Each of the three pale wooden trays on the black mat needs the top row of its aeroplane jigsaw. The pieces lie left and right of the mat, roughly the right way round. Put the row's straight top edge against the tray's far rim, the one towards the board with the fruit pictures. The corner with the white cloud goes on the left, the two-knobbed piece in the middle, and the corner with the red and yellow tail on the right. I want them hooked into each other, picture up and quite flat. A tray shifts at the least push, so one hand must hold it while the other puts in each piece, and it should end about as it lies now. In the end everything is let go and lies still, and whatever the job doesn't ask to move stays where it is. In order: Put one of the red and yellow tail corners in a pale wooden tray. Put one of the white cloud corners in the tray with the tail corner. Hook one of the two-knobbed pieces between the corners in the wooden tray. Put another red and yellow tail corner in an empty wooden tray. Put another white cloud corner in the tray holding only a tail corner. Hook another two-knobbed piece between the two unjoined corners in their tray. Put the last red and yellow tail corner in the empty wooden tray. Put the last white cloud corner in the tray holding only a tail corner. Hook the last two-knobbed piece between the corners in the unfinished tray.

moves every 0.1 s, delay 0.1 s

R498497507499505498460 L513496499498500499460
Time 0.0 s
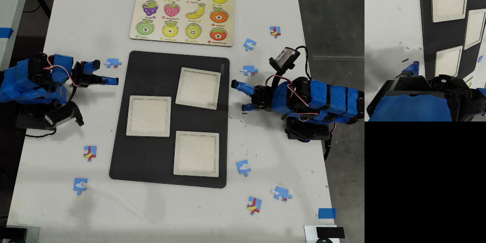C570 R542661321441580511579560488116 L469644331589545509454586523116

R496494514499510496460 L525495499495499500460
R496496519498513495460 L531502499493499505460
R497498519498513495461 L537503499492499505460
R498499517498511495473 L538505499493499505460
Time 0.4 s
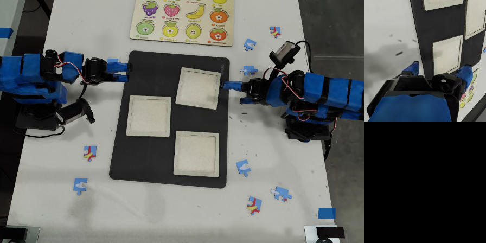C570 R541659328449584518580554475060 L478639331591541508458589518059

R498499518498512496486 L540508498493499504460
R500500520497513495500 L540509497493499504463
R500500519497512496500 L533510498494499504476
R501500520497512496500 L530511497494499503492
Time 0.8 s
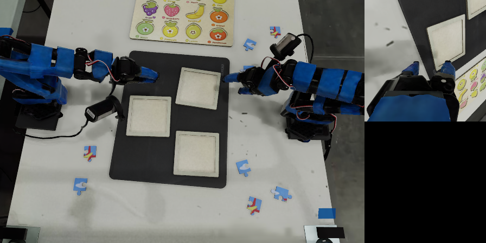C570 R540659334457587522579548462046 L493640331591542506457590511009

R504501521496513495500 L532513497494499502500
R504501519496512495500 L529514497495499502500
R505501519496512496500 L525521497495499503500
R506501521496513496500 L524528496495500502500
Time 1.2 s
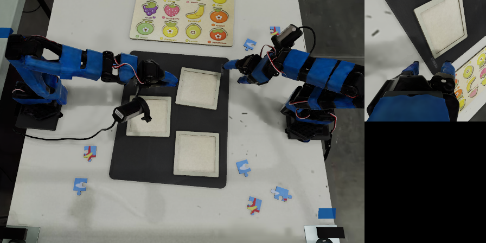C570 R541658343465590525574543448046 L506643330591542504458591504002

R506501518496512496500 L521529496496500503500
R509501521495514495500 L512531497497500503500
R512501527494517495500 L506534498498500502500
R516502529494518495500 L500532498498500506500
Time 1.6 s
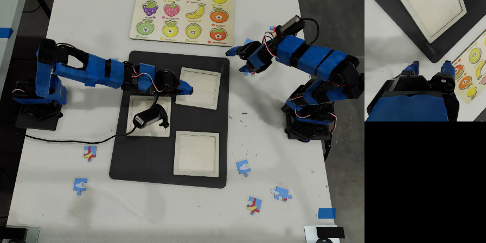C570 R544658353477594525562535430046 L514654330591541503459591500002

R518502528493518495500 L495527498498500508500
R520503527492518495500 L495520498499500507500
R521503526493518496500 L495518500499500507500
R524503525493518496500 L494518499499500507500
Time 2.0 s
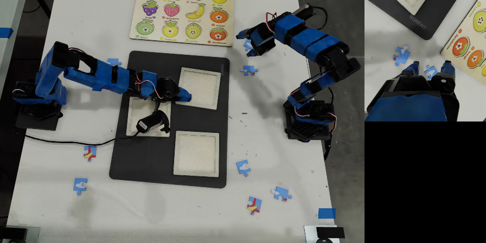C570 R550659364487597521547525415046 L512661329588548503452588500002

R526503525492517497500 L493520499499500507500
R528503523492518497500 L492521499499500508500
R529503521492518498500 L489525499499500510500
R518503512496511499500 L490523499499500509500
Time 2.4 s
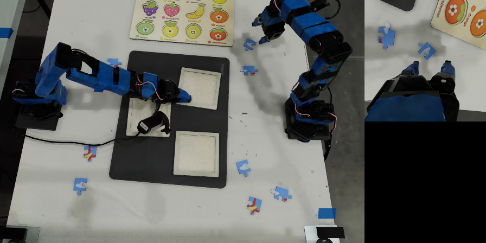C570 R563659375496599512522513403046 L513663329588548503452588500002

R518503510496510499500 L491520499499500508500
R522504512494511499500 L490521499499500509500
R523504511495512499500 L491520499499500509500
R518506507496509499500 L491520499499500509500
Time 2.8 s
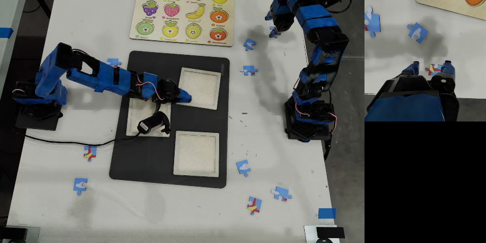C570 R569660379499600508510508401046 L513663329588548503452588500002

R515507505496507500500 L490520499499500509500
R513506503496506500500 L491519499499500508500
R510505502497505500500 L492517499499500507500
R507503501498504500500 L493515499499500506500
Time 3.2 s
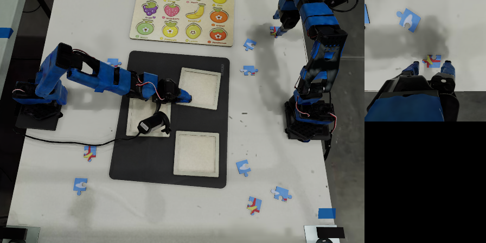C570 R574662382499600504501504400046 L513663329588548503452588500002

R504505500 L492515499500500506500
R502507499 L492515499500500507500
R502509499 L493514499500500506500
R502509500 L493514499500500506500
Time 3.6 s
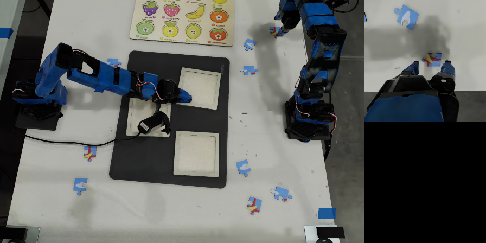C570 R575664382500600504500504400046 L513663329588548503452588499002

R502509498 L493514499500500506500
R502505498 L492515499500500507500
R502504498 L492515499500500507500
R502503498 L492515499500500506500
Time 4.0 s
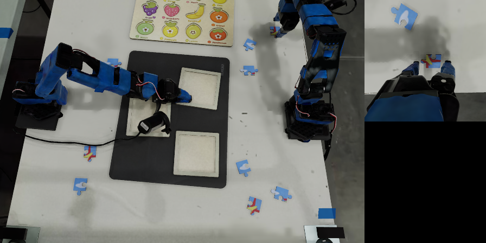C570 R575665382500600503500503400046 L513663329588548503452588499002

R502502499 L492515499500500506500
R502502499 L493515499500500506500
R502502499 L492515499500500507500
R502502499 L493514499500500506500
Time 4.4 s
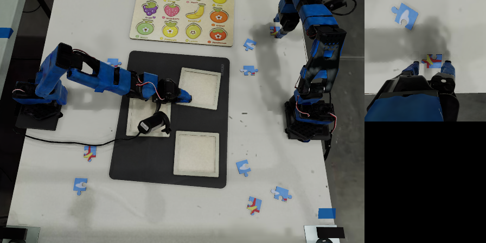C570 R575665382500600503499503400046 L513663329588548503452588499002

L493514499500500506500
L492515499500500507500
L493515499500500506500
L493514499500500506500
R498502501 L493514499500500506500
R496504503501499500500 L493515499500500506500
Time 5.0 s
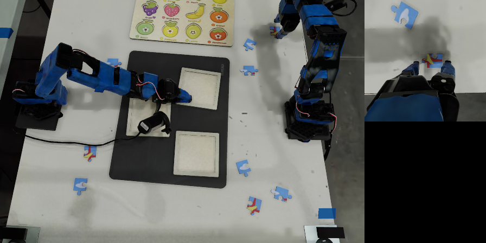C570 R576666382500600502498502400046 L513663329588548503452588499002

R495505504 L493515499500500506500
R496502503 L493514499500500506500
R496503501 L492515499500500507500
R496505500500498500500 L492515499500500506500
